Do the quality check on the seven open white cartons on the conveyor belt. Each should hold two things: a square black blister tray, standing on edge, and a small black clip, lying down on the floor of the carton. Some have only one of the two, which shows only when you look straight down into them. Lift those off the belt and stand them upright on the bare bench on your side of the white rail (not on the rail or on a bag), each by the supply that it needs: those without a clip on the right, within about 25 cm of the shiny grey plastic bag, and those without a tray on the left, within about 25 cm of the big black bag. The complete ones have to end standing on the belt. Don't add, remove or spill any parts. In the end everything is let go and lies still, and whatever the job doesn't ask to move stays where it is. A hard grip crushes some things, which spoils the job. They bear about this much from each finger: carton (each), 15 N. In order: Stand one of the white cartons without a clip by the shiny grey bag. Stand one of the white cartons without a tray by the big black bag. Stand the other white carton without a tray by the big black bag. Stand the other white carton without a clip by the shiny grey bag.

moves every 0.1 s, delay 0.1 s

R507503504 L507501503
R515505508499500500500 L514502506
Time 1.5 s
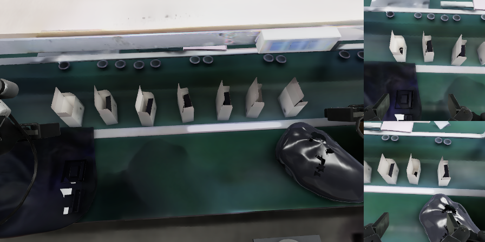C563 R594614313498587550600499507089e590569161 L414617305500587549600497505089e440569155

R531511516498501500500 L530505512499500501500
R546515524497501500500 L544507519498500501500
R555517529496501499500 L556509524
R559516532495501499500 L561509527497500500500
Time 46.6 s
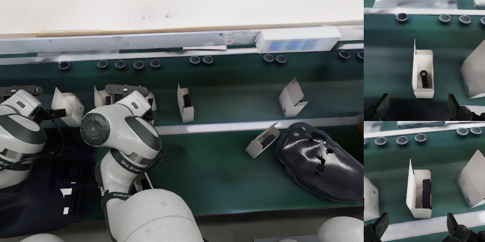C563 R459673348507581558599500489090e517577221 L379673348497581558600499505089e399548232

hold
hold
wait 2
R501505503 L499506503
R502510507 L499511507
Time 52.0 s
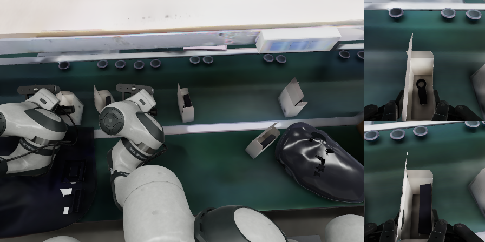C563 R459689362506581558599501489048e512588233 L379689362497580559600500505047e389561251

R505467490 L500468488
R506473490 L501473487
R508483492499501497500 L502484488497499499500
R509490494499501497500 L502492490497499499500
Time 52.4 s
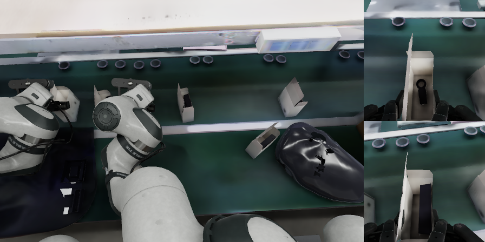C563 R458681361504581558599503489048e513584231 L379680362497580560600501504047e393555247

R509495496499501497500 L503496492498498498500
R508496497499501497500 L502498494498498498500
R507496497499501497500 L502499495498498498500
R507495497499501497500 L502499496498498498500
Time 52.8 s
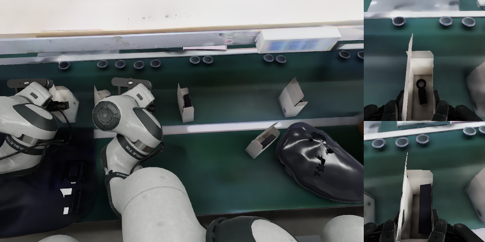C563 R459680360505581558599502489048e514583230 L379679360496581559600501504047e396554245

R505495497 L501498497
R504496498 L501498498
R502498499 L501498499
hold
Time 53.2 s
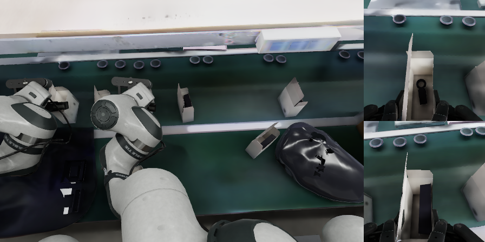C563 R460679359507582557599500489048e514583229 L379679359497581558600500506047e397553245

hold
hold
hold
L499502500
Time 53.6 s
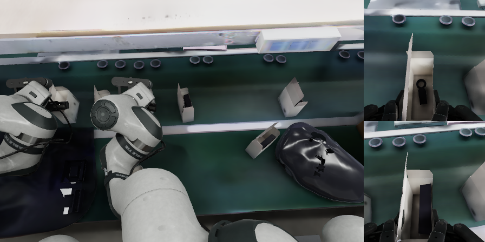C563 R460679359507582557599499489048e514582229 L380678359497582558600500506047e398552245

L499502500
hold
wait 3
R502500493 L501498496501503500500
R504499486501502500500 L503495490501505500500
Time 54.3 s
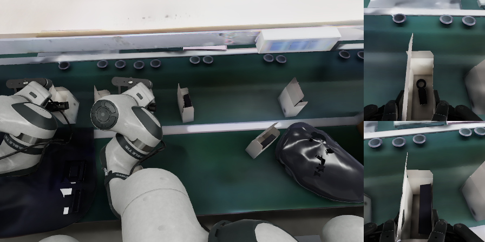C563 R460679359507582557599499488048e514582229 L380679359497582557600500506047e398552244

R510498468501505500500 L505491482501509500500
R514496453500507500500 L507488475500513500500
R522495437500509500500 L507486469500515501500
R528494428500510500500 L507484466500516501500
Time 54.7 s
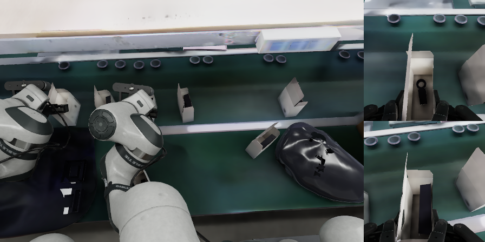C563 R463679352510581558599499483048e515581221 L382676355502581558600498499047e396551238

R542494431499511501500 L509484464500517502500
R553495436499513501500 L510484464500518502500
R567496451499513502500 L513484462501519502500
R575498462499513502500 L516483461501521502500
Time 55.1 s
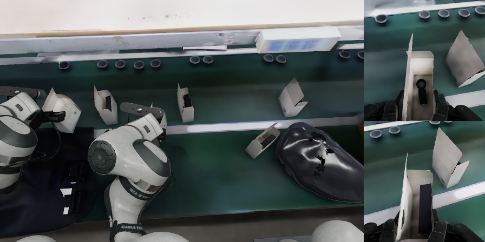C563 R474676333518580557596498472048e520577204 L385672345510582556599498485047e396548225

R580499474499513503500 L523483459502523501500
R580500480499512503500 L528482460503525500500
R578500485499511504500 L535484462504526499500
R576499487500511504500 L541485465505527499500
